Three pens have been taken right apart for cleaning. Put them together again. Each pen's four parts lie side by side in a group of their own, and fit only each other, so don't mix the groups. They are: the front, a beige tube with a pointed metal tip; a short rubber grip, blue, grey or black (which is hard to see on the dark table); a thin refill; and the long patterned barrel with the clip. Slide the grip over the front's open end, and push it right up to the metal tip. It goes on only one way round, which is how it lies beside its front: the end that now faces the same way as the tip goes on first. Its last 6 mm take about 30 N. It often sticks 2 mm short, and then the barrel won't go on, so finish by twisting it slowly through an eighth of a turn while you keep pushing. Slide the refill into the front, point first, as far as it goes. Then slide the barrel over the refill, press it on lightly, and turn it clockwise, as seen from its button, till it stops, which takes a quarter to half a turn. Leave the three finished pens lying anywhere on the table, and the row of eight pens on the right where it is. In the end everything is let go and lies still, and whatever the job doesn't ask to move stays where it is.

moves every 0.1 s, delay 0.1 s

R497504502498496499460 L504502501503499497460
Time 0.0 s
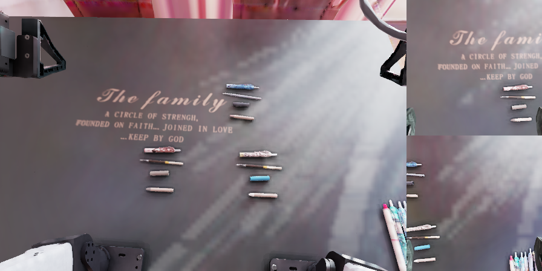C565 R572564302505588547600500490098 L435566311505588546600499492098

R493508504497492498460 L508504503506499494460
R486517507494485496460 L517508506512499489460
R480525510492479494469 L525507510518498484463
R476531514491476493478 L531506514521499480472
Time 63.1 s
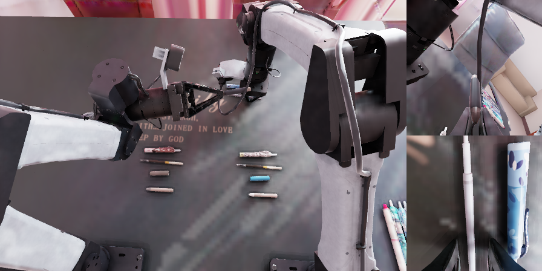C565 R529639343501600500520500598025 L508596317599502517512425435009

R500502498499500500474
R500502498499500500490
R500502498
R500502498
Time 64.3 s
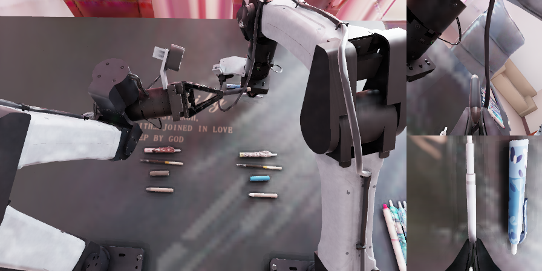C565 R529635342501600497519503598003 L508596317599502517512425435009

R515433495517497505497
R517434496523496507497
R517441497528495508497
R515444506533494509497
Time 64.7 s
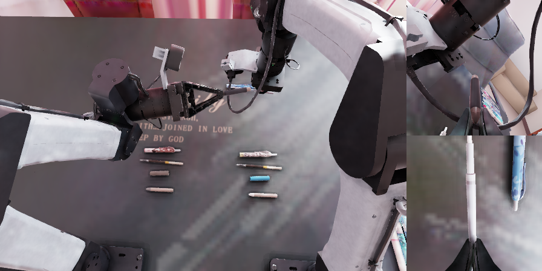C565 R534623336499600506517494598003 L508596317599502517512425435009

R512449511536494508497
R510451514537493508497
R509453516538493507497
R509452517539493506497
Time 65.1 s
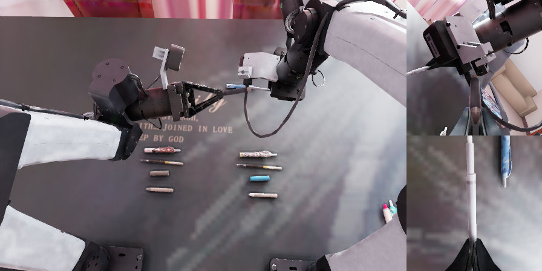C565 R539615331493596528514473595003 L508596317599502517512425435009

R509452517540493505497
R509451517541493505497
R508450517541493504497
R508449516542493503497
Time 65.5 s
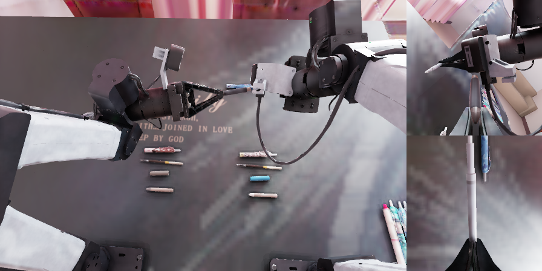C565 R543612329488585551511450586003 L508596317599502517512425435009

R507449516542494502497
R507448514543494501497
R507447514543494500497
R507446513544495499497
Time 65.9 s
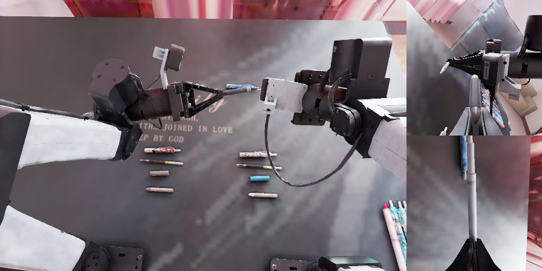C565 R546611327484569571508429570003 L508596317599502517512425435009

R507444512544495498497
R506443510545496497497
R505442508546496496497
R504441506546497496497
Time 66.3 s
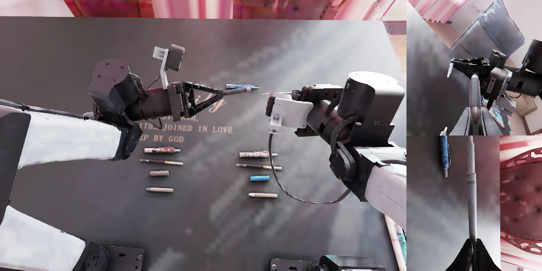C565 R548611326482548586506414550003 L508596317599502517512425435009

R501440503547497495497
R498441501547498494497
R494443500539499495497
R492441501532500497497
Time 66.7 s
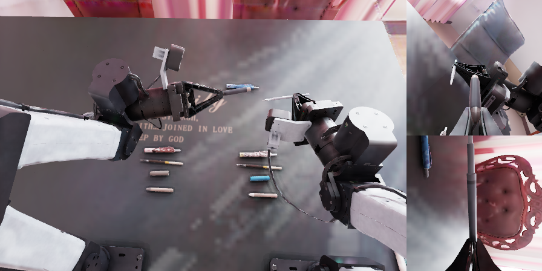C565 R548611324481527594502404527003 L508596317599502517512425435009

R491438503528500498497
R494448502522502499497
R496458500517503499497
R497462499515503500497
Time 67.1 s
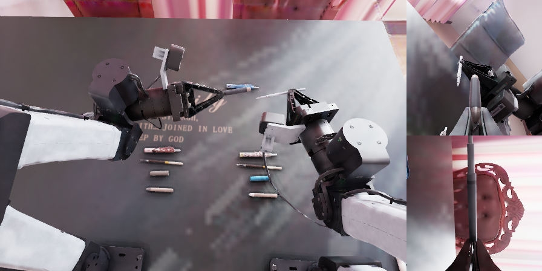C565 R544605323478514597500401514003 L508596317599502517512425435009

R497464499514503500497
R499466500513503500497
R501466501513503500497
R504466502513503501497
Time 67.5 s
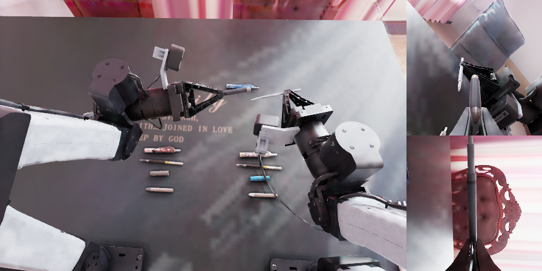C565 R541605322478513597499401513003 L508596317599502517512425435009

R505466502513503501497
R504466502513502501497
R504466502513502501497
R503470502511501501497
